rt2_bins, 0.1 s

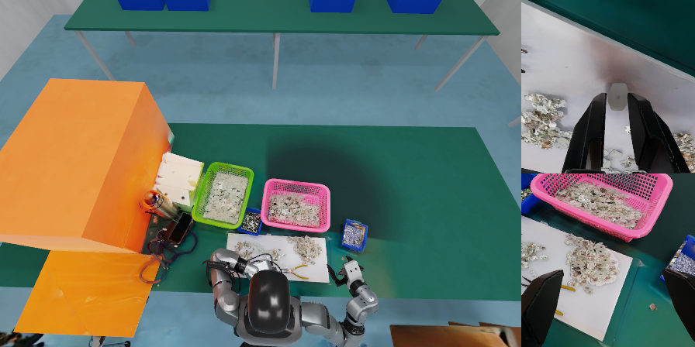R 177 -274 214, 74 32 -59, 40 -92 0, 82. L 144 20 17, -2 0 -100, -38 93 0, 17. Camera 74 36 1164, 46 2 -89, 5 -100 0

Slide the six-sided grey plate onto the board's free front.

0 128 128 128 128 128 128 0 128 128 127 128 128 128 214
